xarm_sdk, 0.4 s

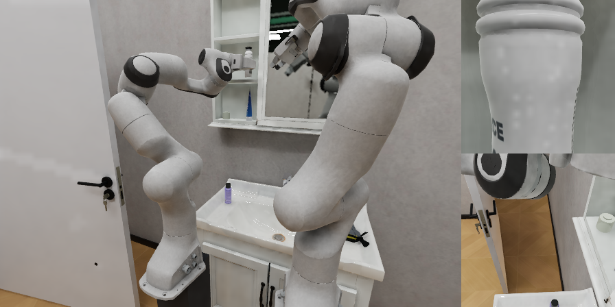R 448 24 686, 2 71 -71, 100 -3 0, 66. L 625 212 705, 89 -45 -10, -46 -89 0, 37. Camera -506 -207 567, 88 40 -26, 42 -91 0
right.set_servo_cartesian([448.5, 24.4, 686.2, -179.9, -45.0, 88.1])
right.set_gripper_position(724)
left.set_servo_cartesian([624.6, 211.9, 705.2, -177.3, -84.5, -29.8])
left.set_gripper_position(401)

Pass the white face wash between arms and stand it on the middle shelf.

right.set_servo_cartesian([447.9, 25.1, 686.5, -180.0, -44.7, 88.1])
right.set_gripper_position(719)
left.set_servo_cartesian([641.1, 209.5, 701.3, -179.4, -84.8, -27.6])
left.set_gripper_position(349)
